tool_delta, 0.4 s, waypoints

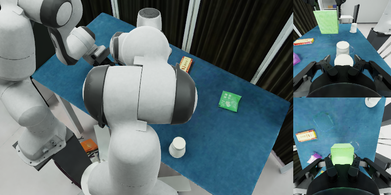R 8 894 673, 0 100 0, -56 0 -83, 61. L -118 999 697, 72 50 -48, -56 1 -83, 85. Camera 1062, 0 85 52, 100 0 0

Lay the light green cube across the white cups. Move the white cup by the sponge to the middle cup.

R439530503500500500489 L519501381499501499499
